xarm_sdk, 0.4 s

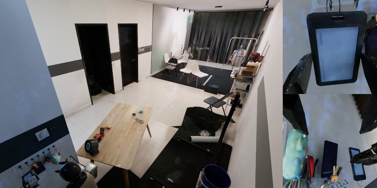R 365 -32 166, 74 62 27, -66 74 10, 80. L 444 160 208, 98 -8 20, -6 -99 -11, 68. Camera -707 241 1369, 44 -76 -47, -86 -50 0
right.set_servo_cartesian([364.8, -32.2, 166.1, 20.3, 73.4, 61.2])
right.set_gripper_position(850)
left.set_servo_cartesian([444.2, 160.5, 208.3, -29.4, -76.8, -154.6])
left.set_gripper_position(723)

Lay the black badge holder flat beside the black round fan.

right.set_servo_cartesian([341.3, -42.5, 171.3, 56.0, 68.7, 107.4])
left.set_servo_cartesian([418.4, 128.2, 212.1, 27.5, -78.0, -226.2])
left.set_gripper_position(282)
